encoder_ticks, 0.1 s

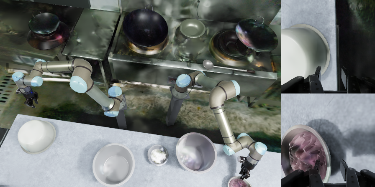R joints -77 -40 69 -143 -110 -51, -825 -535 72, -43 25 -87, 76 -43 -50, 43. L joints 161 -66 79 -100 -75 -176, 8 971 219, -26 2 -96, 89 -38 -25, 43. Camera -896 258 1676, 50 -10 -86, -19 -98 0
1168,1594,2834,425,793,1468,43,3885,1293,2952,911,1196,46,43

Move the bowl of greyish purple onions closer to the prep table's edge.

1165,1600,2829,421,795,1466,43,3885,1293,2952,911,1196,46,43
